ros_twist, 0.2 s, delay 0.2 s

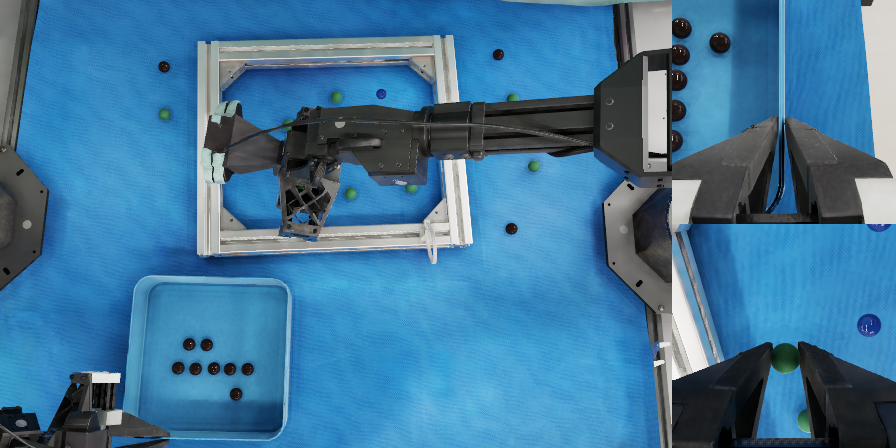R 47 39 47, 1 17 -99, 99 -11 -1, 14. L -258 193 62, 0 -73 -68, -100 0 0, 3. Camera -159 11 791, 21 -3 -98, 2 -100 3

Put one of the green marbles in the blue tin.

right_twist: {linear: {x: 0.003, y: -0.001, z: -0.010}, angular: {x: 0.00, y: 0.00, z: 0.00}}
right_gripper: {position: 0.004}
left_twist: {linear: {x: 0.000, y: 0.000, z: 0.000}, angular: {x: 0.00, y: 0.00, z: 0.00}}
left_gripper: {position: 0.000}
